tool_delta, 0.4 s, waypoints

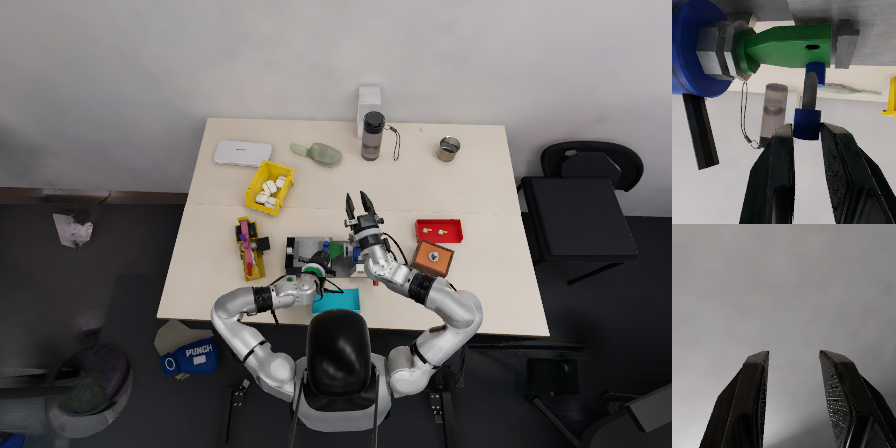R 33 675 379, -26 -5 96, -95 -13 -27, 29. L -49 932 332, 24 57 79, -97 10 23, 15. Camera 1058, -1 91 41, 100 2 0

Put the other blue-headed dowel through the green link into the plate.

R500500500500500500501 L503500507503487506485
